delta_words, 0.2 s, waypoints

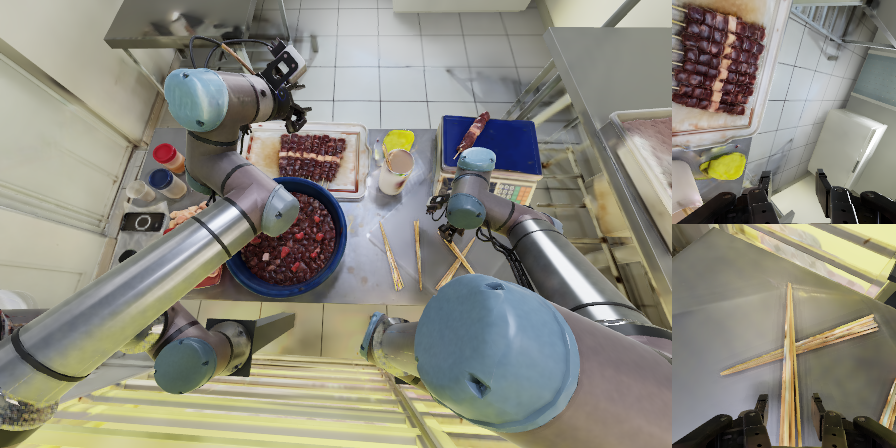R 383 757 193, 19 91 -36, -87 -1 -50, 44. L -88 444 459, 37 64 67, -23 -64 74, 44. Camera 812, -2 95 30, 100 2 0

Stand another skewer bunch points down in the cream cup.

R right 1 down 2 near 4 cw 1 tipright 1 open 1 L right 0 tipaway 0 close 1
